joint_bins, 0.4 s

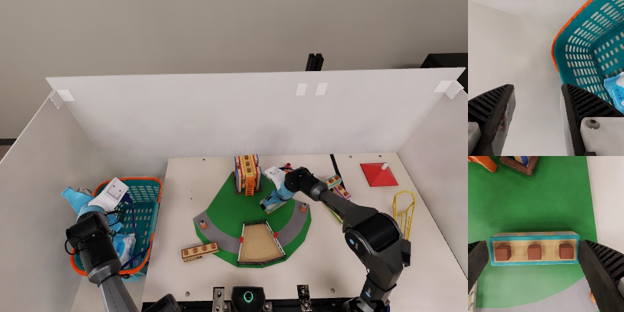R joints 25 108 -77 2 49 -6, 378 -92 54, 22 13 -97, 52 -85 0, 88. L joints 34 59 -60 0 43 72, 267 476 282, 64 46 -61, -29 -60 -75, 43. Camera -80 70 905, 63 0 -78, -2 -100 -1

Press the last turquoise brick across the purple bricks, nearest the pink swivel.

127 128 128 129 128 126 100 128 128 128 128 128 128 119
